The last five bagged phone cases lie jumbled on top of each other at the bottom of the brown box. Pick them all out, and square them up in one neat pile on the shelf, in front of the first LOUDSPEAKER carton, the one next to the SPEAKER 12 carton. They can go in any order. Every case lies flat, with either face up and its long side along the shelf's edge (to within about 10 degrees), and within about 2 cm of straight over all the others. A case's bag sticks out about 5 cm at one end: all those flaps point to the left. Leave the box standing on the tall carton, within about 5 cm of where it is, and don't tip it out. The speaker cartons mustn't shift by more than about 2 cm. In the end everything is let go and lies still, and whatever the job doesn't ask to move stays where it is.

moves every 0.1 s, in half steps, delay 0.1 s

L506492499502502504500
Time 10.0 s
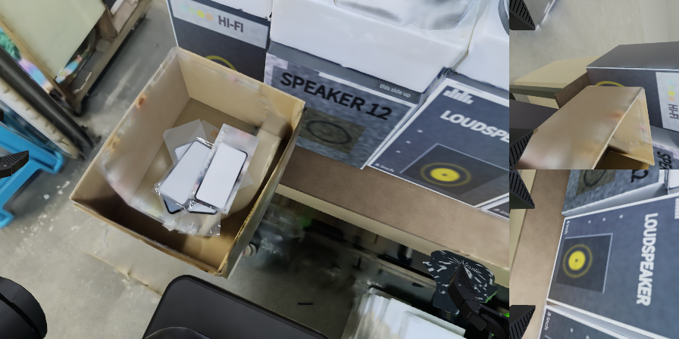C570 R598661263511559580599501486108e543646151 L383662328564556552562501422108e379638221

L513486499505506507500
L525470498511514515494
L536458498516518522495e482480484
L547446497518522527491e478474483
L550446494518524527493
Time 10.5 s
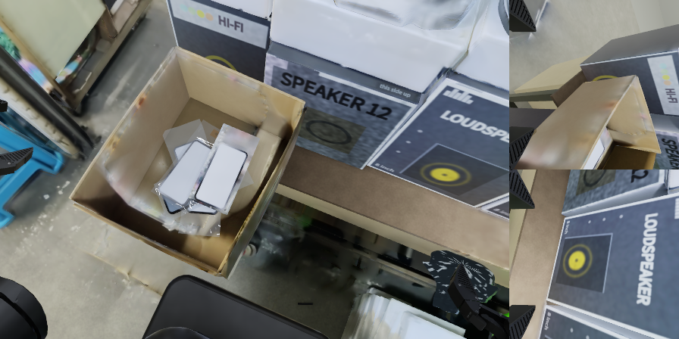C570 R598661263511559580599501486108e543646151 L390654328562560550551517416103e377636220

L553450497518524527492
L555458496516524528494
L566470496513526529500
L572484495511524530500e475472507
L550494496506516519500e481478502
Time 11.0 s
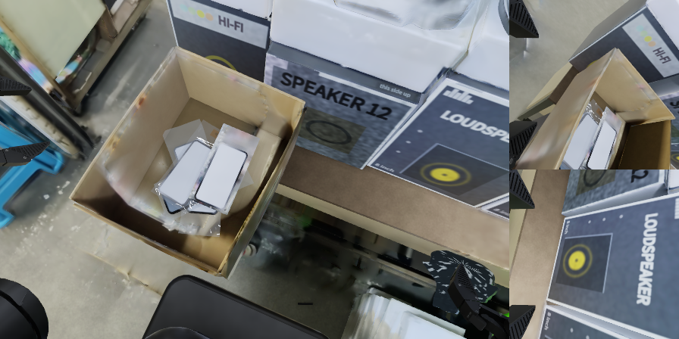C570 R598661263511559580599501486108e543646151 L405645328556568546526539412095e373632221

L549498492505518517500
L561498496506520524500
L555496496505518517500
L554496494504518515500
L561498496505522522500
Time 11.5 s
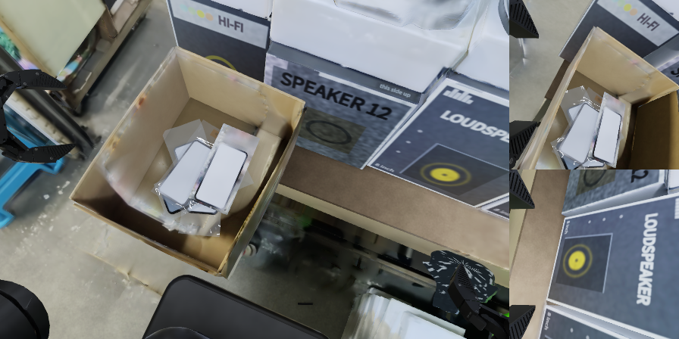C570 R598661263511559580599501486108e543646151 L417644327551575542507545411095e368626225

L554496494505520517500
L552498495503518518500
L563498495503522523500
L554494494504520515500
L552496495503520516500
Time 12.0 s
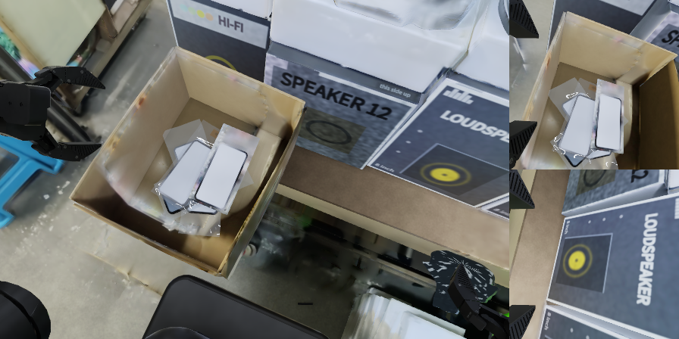C570 R598661263511559580599501486108e543646151 L431643326545582536483548414095e364619236

L562496497504524520500
L552496495504520515500
L550498494503520516500
L563496495502526521500
L550494496502520514500
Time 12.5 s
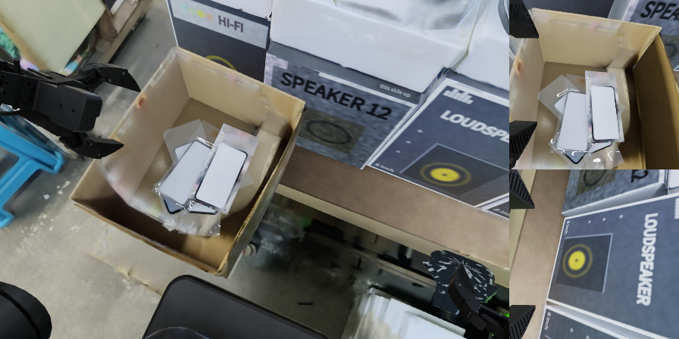C570 R598661263511559580599501486108e543646151 L445642325537588530459545421095e361608251

L549496497502520514500
L562496497502526519500
L547496497500520515500
L545498498500520515500
L560496498499526518500
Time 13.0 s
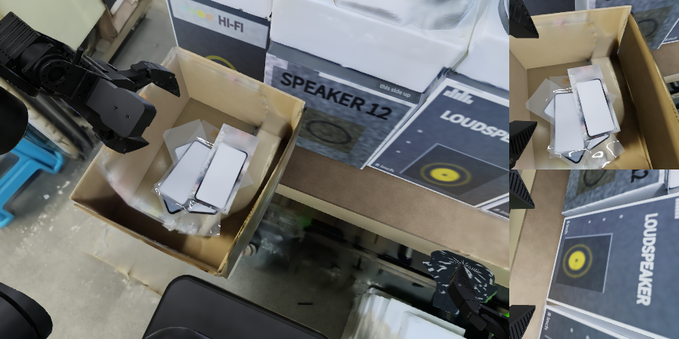C570 R598661263511559580599501486108e543646151 L459641324531592524439539430095e365589270

L542496502502520514500
L538504503502520514500
L556512498499528518500
L548534501502534519500
L533556501501536517500
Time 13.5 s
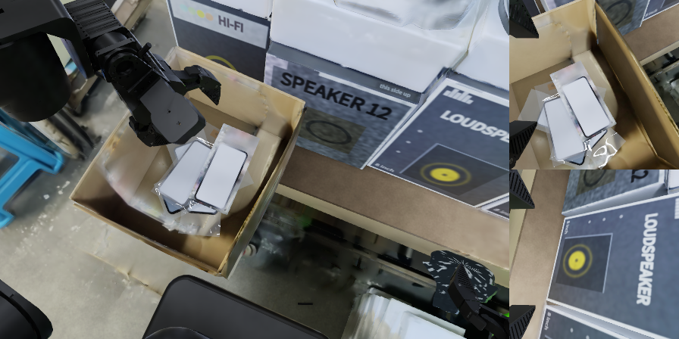C570 R598661263511559580599501486108e543646151 L472643324523596518419529449095e378568286

L519574498500534515500
L513576499501530513500
L506560498498520510500
L507558497498522510500
L512566502500528511500
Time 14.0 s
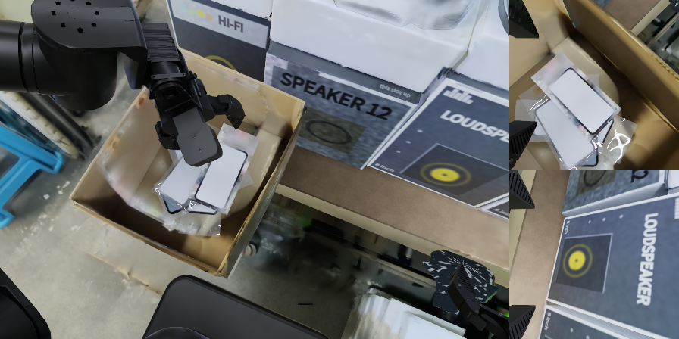C570 R598661263511559580599501486108e543646151 L477659323518598513406521472095e391564295

L506558498499522509500
L506558498499524509500
L511566500499530509500
L506554499499522509500
L502550499498522510500
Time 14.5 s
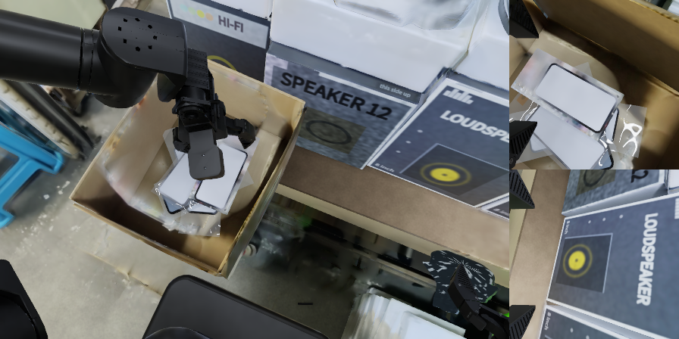C570 R598661263511559580599501486108e543646151 L479674322513599510401513495095e403566301

L504552500496530510500
L501538502497520508500
L500532504497520508500
L501532502498526510500
L499530503497522508500
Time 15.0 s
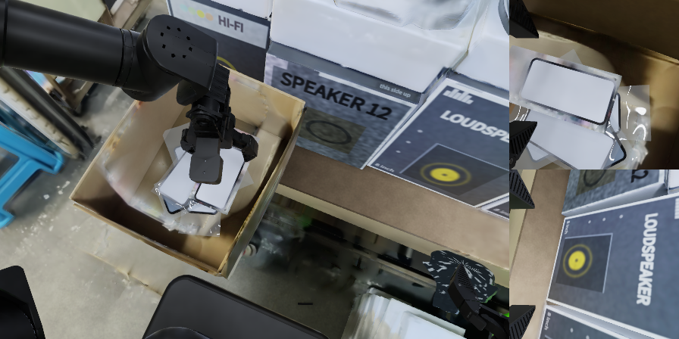C570 R598661263511559580599501486108e543646151 L480684322506600505402505518095e413569305

L499524503496516506500
L500520504498514505500
L501518502500514504500
L501514502499512503500
L501512502497508503500
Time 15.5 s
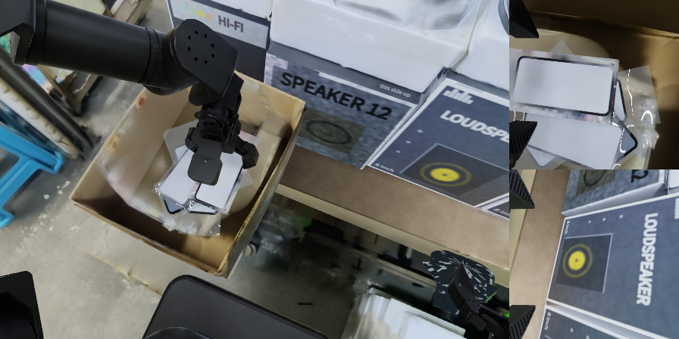C570 R598661263511559580599501486108e543646151 L479689322503600501405502531095e420571307

L501510502499506503500
L501510502499506503500
L500510500499508503500
L501510502499508503500
L502506499
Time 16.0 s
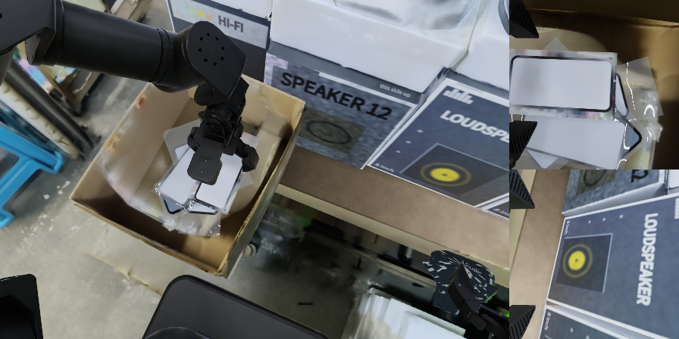C570 R598661263511559580599501486108e543646151 L479691322500600500407500537095e424573308

hold
hold
hold
R496500502 L500514504504500505500
R493500503500498500500 L498530505507500510500
R482500508501494502500 L494546502508500514500
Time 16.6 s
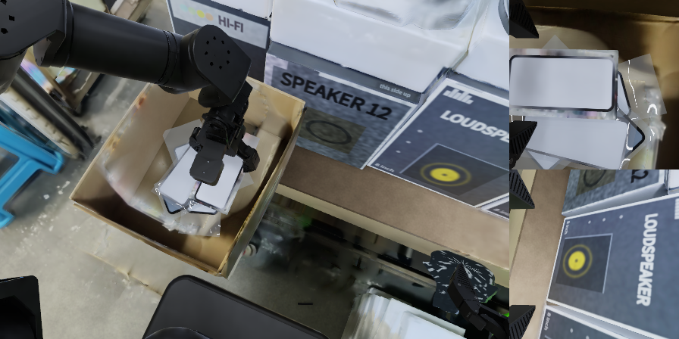C570 R597661263510559580599501486108e543646150 L480694323497600502407496537095e427575308

R474500511502492504500 L493556503509500516500
R465500515500488504500e523490488 L494542501504500509500
R458500520500486504500e530488485 L494526501
R456502519502484504500 L495512504501500502467
R449502522502482506500 L497506499501500502467
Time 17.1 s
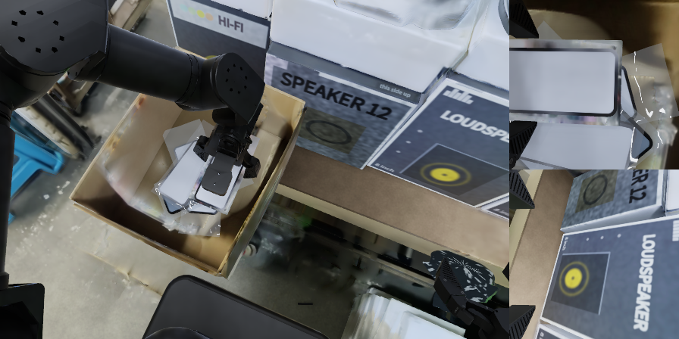C570 R588661268500558581600505497108e547645149 L479703323490599506408489537091e433579308

R444504522502482506500 L498502501500500500472
R443500524502482506500 L497502499500500500486
R441502525503482507500e522494495 L497500499500500500487
R444500526505482507500e524492494 L497500499500500500487
R447502523504484505500 L497486499
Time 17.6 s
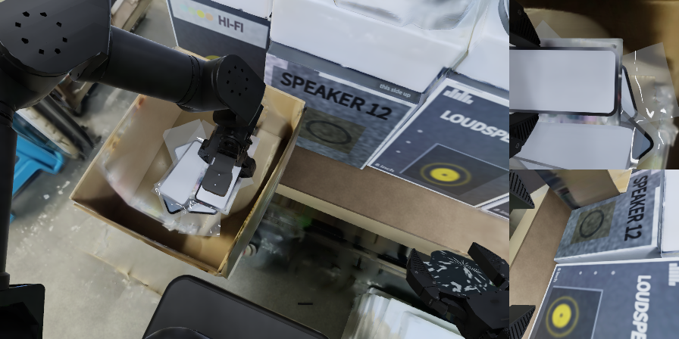C570 R574661274484555582599510513108e550644149 L479703323490599506408488537076e432579308

R445502524505484507500 L499472498
R445500524507484506495 L504446500497506493490
R449502522507484506495 L508430499493510488490
R463504516503488503500e519494498 L506444504496508491490
R465502515503490503500e521494498 L509444501496512485490
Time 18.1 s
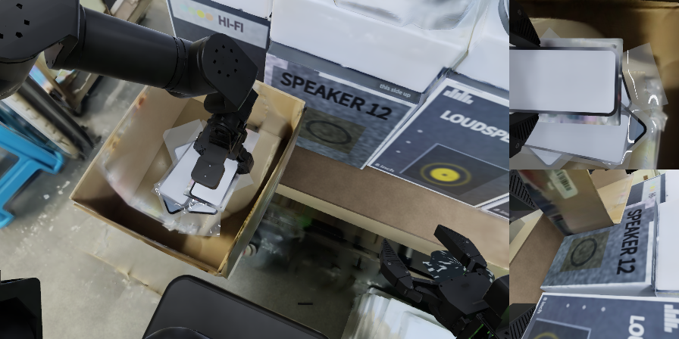C570 R562661279471550582596514526103e552644149 L478691323495600503409494542076e426573308

R460500517506488504500 L510434493491518478490
R465502515504490505500 L509442501494512481490
R463502516504488505500 L511442500494514481490
R456500519509486505500 L510434493492518477490
R465502515506490504500 L510442502497512482490
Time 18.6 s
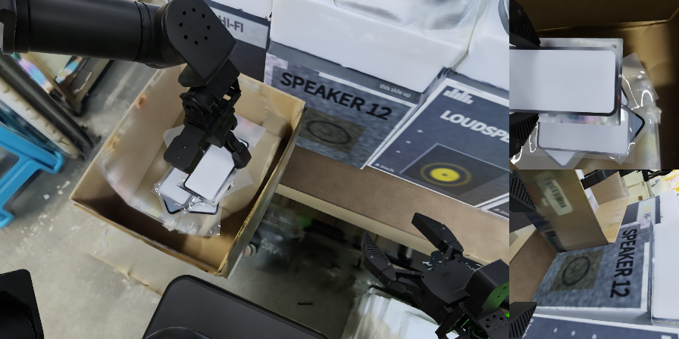C570 R552660284461544581592515536103e555644150 L480677321513599495417514554076e416568306

R464504513504490505500 L509442501496514480490
R457498521508488503500 L511434495493518475490
R465500515506490504500 L510442502496512480490
R461498515506490504500 L512444502498514479490
R452496520507486506500 L512436497497520473490
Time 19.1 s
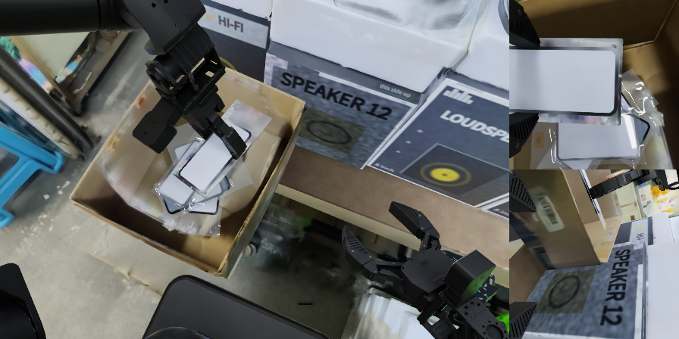C570 R543660288453538580588516545103e555645153 L481664320529595487429530564076e407566303

R445490524506484508500 L514436498497520467490
R449486524506484508500 L517448495497520467490
R451478523504482509500 L516460491498520466490
R453476522501482508500 L518464490498520466490
R456470523501484508495 L517464488498518466490
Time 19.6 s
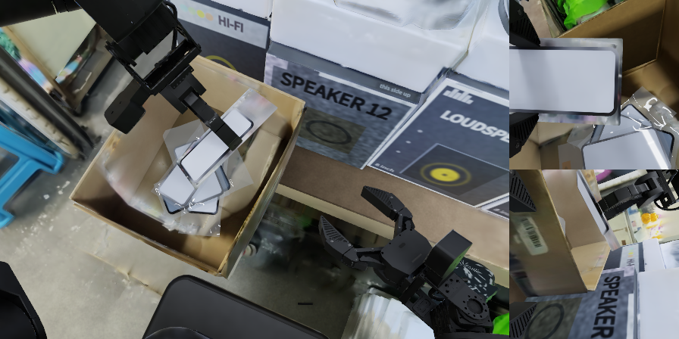C570 R530656293439531573579521558103e558648161 L485652319553582478454550574076e396569299

R455468521502482510495 L517464488500518465490
R455466521502482510495 L515466489502518464490
R455468521502484510500 L515466489502516464490
R453466522503484512500 L514466487502516464490
R453468522501482513500 L513466490505514465490
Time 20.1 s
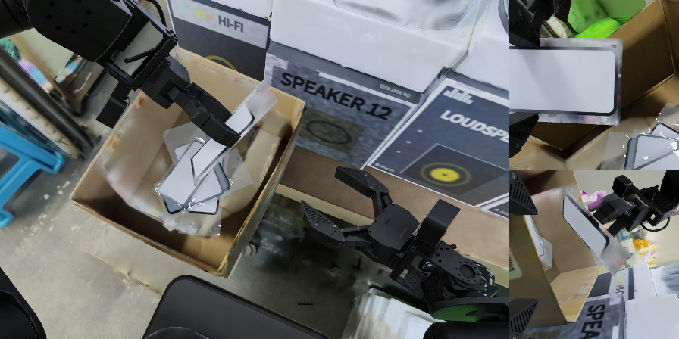C570 R519649298426524563567527569098e560650174 L488643317572562469484558580076e386575294

R455466521503482512500e512502554 L513468490505512465490
R456466523503484512500 L513468490504512464490
R457468521503484512500 L512468488506512463490
R455466521504484514500 L512468488507510465490
R455468521505486513500 L512468488507508465490
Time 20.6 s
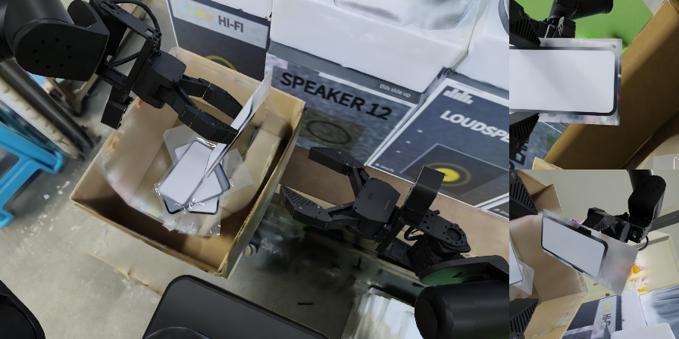C570 R507641303415514551553532579098e561651186 L492634315585538463512554583076e378581288

R454468520505486513500 L513468490506508463490
R458470518504486514500e508494538 L512466488506506463490
R464472518503488512500e510492535 L512464488507504465490
R478486514502494506500 L509472490505504472490
R485490506502496506500 L506484493503502481490
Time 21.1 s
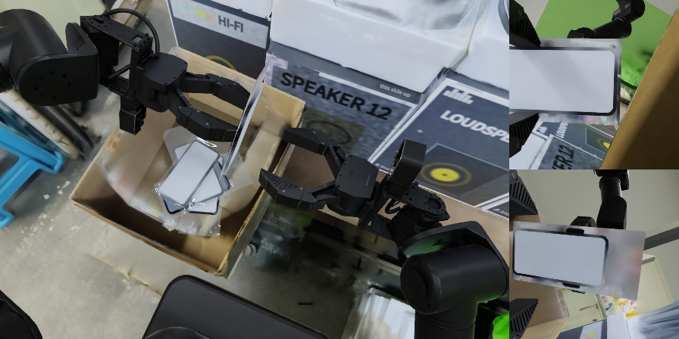C570 R498634307410504543542534584098e561651195 L495624313591511460532542585076e375585285

R488492503 L505488496503500488490
R491494504501498502500e518492506 L505488496502500490490
R493494503501498502500e522492506 L504490494502502490490
R498502501 L503492497501502493490
R496500502501498502500 L503494497501500493490
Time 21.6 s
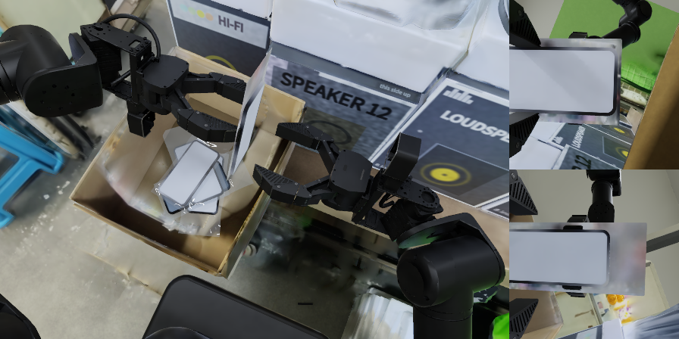C570 R496633308409501541539534585098e563650197 L496622312591504460536537586076e375587285

R494496502 L504490498501500491490
R493496503 L503492497501500491490
R494496502e513494505 L502496499
Re514494503
R503504501
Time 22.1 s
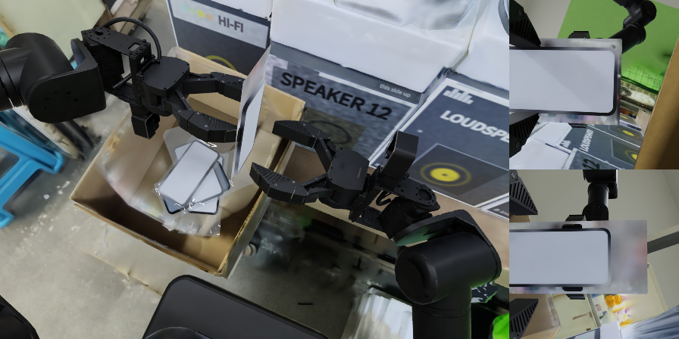C570 R495632308409500541538534586098e563649198 L497621312592500460538534586076e375587285

hold
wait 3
R494502502
R486502504
R476504510
R471502513
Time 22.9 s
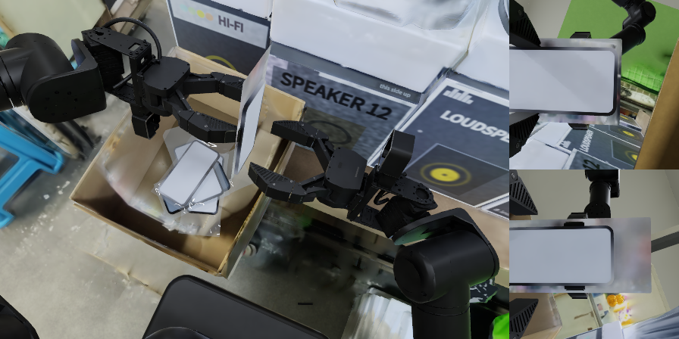C570 R493633309409501541538534586098e564649198 L497620312592500460538534586076e375587285

R476500510e503496512
R485498506e512494508
R494502502499500498464
R498502501500500500464
R498500501500500500470
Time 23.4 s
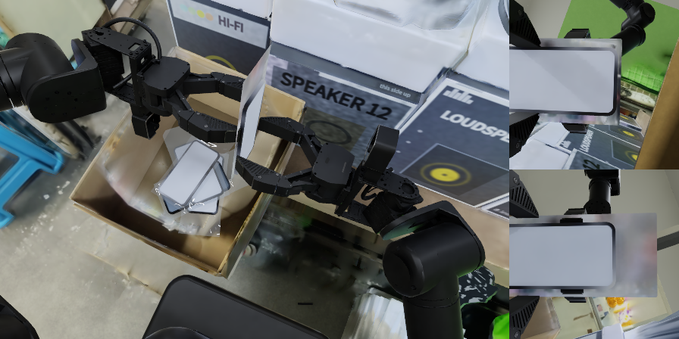C570 R490633311409500541538534586076e564649200 L497620312592500460538534586076e375587285

R498502501500500500486
R497502499500500500486e513494501
R499502498500500500487e516492502
R499502498 L499500498500500500519
R498500501 L500500500500500500519
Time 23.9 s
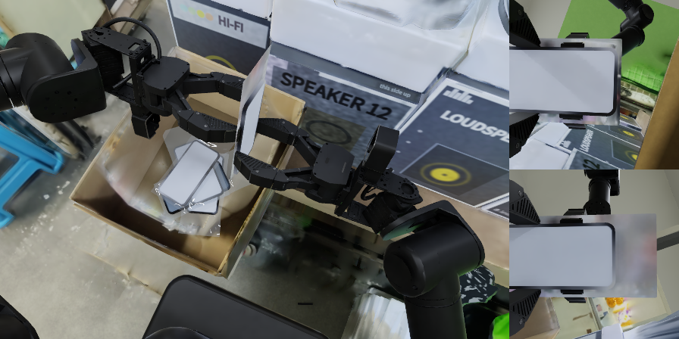C570 R490633311409500541538534586076e566648200 L497620312592500460538534586078e375587285

R500500500 L500500500500500500516
L498500501500500500507
R512502497499500498490 L491502504500500504500
R521508493 L483506507499500507500
R542518486500500489490 L473516514497500514500
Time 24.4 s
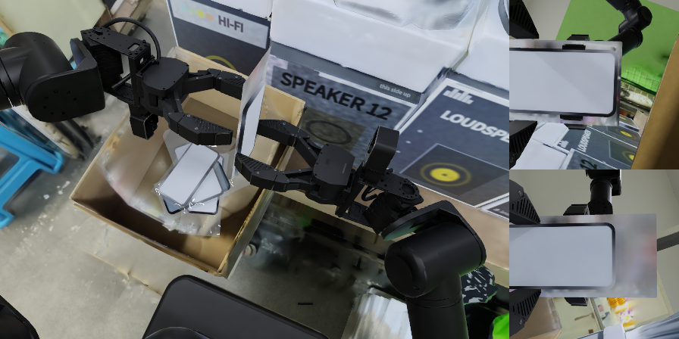C570 R491634310409501540538535586076e568647199 L495621312591501459537536586094e374587284

R557528480497500484490 L466526517497498523500
R545522487499500487490 L477516517500498515500
R540524487499500487490 L484514513500498515500
R549536481497500484490 L481526510497498523500
R556538483497500482490 L481524510497498523500
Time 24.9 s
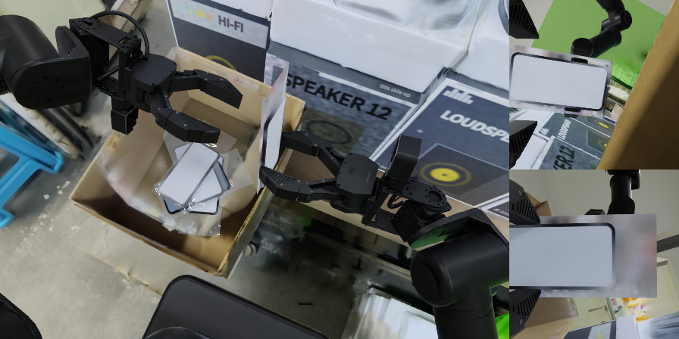C570 R503641306409514540542531585076e576644195 L489628314590517460529545584094e373585283

R556538483496500480490 L481522512498496525500
R558540482495500478490 L481524512497496528500
R554534484496500480490 L483520512499496522500
R554534484496498480490 L483522512499494524500
R557538480497498477490 L482524510497494528500
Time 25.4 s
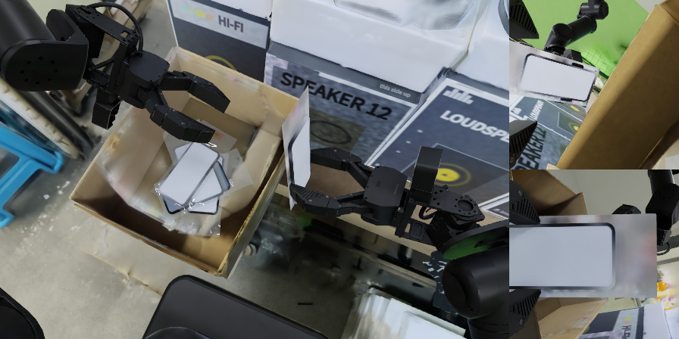C570 R516651301413531538546527584076e585638191 L484635317585536463514553583094e374583285

R552534484497498477490 L486514508499496522500
R549534481495498478490 L485516511499494522500
R555536481494498476490 L482522510498492527500
R549532483495498478490 L486518508499494522500
R548532484495496478490 L486516508499492522500
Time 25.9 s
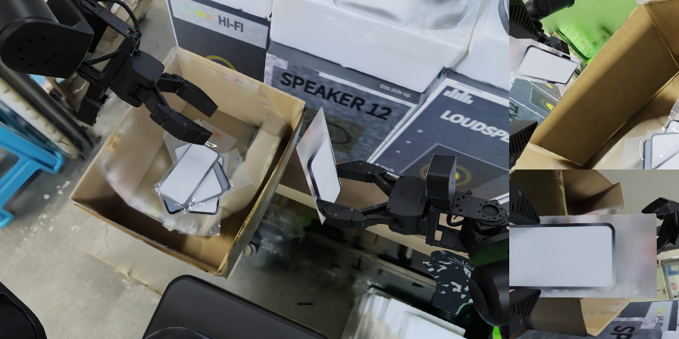C570 R530661297421550536550520584076e592631188 L480641318577553465498557582094e377580287

R552536480494496476490 L481522512498490525500
R549532483495498478490 L485518511499492522500
R549532483495496478490 L484520509499492522500
R552536480494494476490 L482524508498490525500
R550532485495498478490e512484497 L484520509499490522500
